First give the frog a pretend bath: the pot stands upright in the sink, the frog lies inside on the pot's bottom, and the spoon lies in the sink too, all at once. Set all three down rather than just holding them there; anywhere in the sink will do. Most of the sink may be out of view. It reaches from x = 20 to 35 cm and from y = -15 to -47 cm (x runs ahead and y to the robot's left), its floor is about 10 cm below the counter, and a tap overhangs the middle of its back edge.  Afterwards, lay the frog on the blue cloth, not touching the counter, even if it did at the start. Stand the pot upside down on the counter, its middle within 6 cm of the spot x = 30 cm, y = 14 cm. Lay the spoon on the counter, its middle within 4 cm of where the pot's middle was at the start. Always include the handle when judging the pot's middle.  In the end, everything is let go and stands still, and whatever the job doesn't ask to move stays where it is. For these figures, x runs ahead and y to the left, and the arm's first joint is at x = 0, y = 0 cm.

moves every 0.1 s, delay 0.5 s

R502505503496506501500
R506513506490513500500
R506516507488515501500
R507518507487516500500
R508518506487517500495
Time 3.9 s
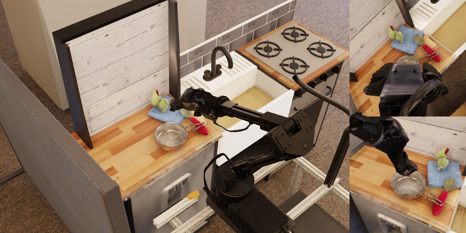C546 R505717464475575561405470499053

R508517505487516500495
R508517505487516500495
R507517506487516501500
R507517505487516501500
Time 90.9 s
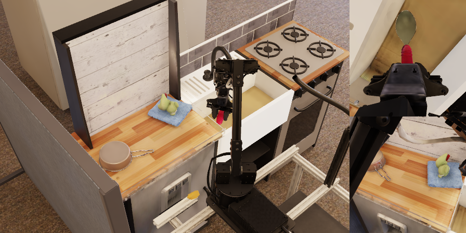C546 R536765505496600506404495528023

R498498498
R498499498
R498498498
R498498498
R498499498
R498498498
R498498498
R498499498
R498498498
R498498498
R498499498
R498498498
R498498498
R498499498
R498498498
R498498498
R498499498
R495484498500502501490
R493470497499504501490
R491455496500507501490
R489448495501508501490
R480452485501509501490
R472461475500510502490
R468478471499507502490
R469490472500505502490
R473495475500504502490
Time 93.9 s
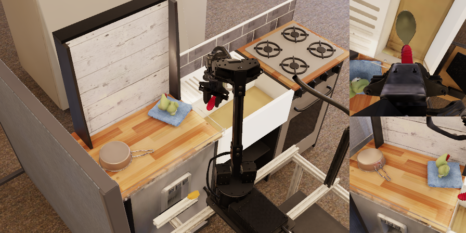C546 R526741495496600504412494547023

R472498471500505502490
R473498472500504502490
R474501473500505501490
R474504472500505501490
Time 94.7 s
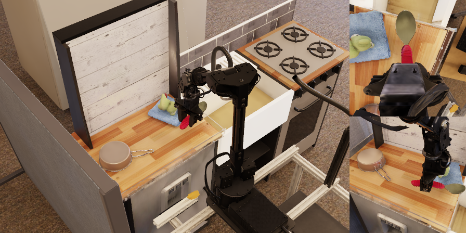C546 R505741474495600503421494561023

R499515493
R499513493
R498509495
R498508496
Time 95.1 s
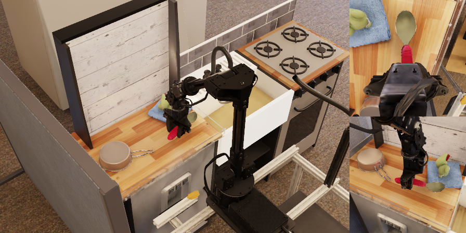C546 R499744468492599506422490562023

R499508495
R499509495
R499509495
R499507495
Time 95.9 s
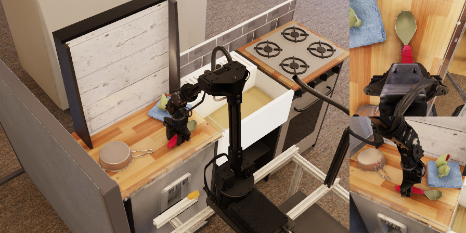C546 R499751467492600506422490562023

R499500497
R499500497
R499501496
R499501496
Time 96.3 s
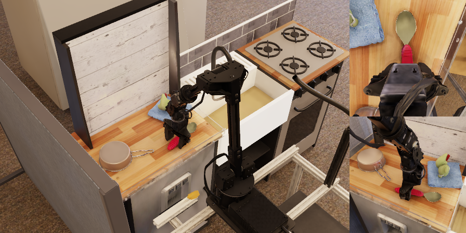C546 R499753467492600505423491563037

R498501496
R498501496
R499500497
R499500497
R499501496
R499501496
R498501496
R498501496
R499500497
R499500497
R499501496
R499501496
R498501496
R498501496
R499500497
R499500497
R499501496
R499501496
R498501496
R498501496
R499500497
R499500497
R499501496
R499501496
R499488498
R500475499
R506464505
R511457512
R521463516
R528470517
R527477516
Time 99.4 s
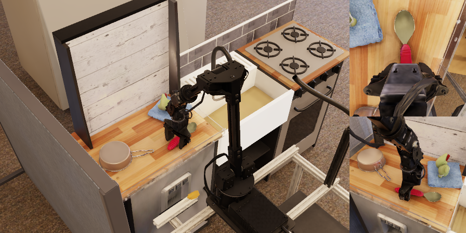C546 R499751466493600503423493563037

R522483513
R516487509
R513489507
R508492505
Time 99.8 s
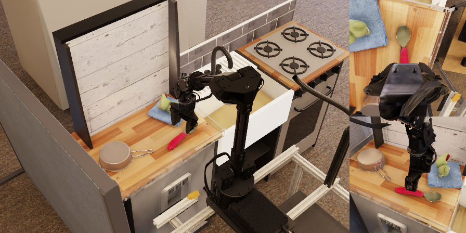C546 R505737470493600503422492562037

R507493504
R507493503
R507493503
R506493503
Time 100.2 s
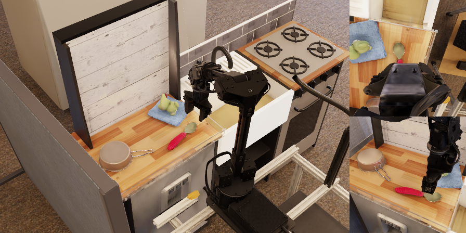C546 R514731475493600504423492563037

R506493503
R506494503
R504494502
R502496501
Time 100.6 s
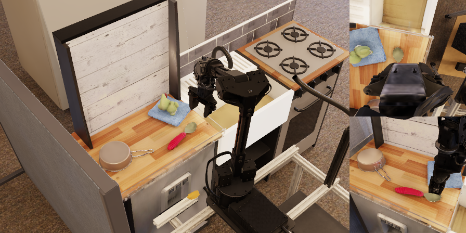C546 R517730477493600504423492563037

R501497500
R500497499
R500497499
R500497499
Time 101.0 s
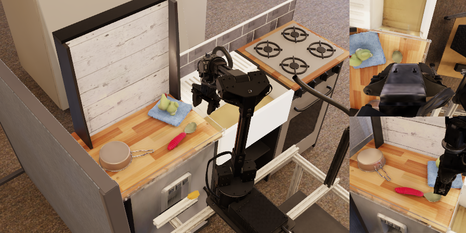C546 R519728478493600504423492564037

R500497499
R500497499
R500497499
R500497499
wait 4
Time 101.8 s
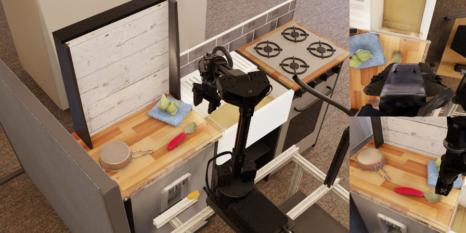C546 R520728478493600504423492564037

hold
hold
hold
hold
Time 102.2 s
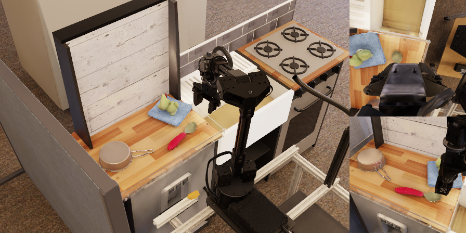C546 R520727478492600504423492564037

hold
hold
hold
hold
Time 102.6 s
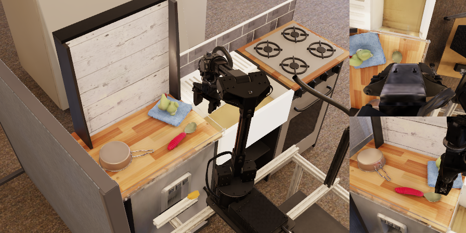C546 R520727478492600504423492564037

hold
hold
hold
hold
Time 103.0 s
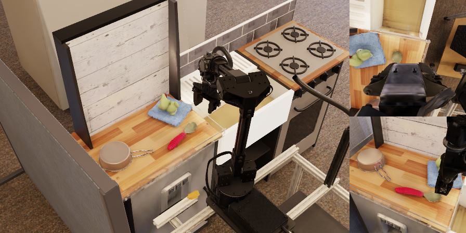C546 R520727478492600504423492564037

done
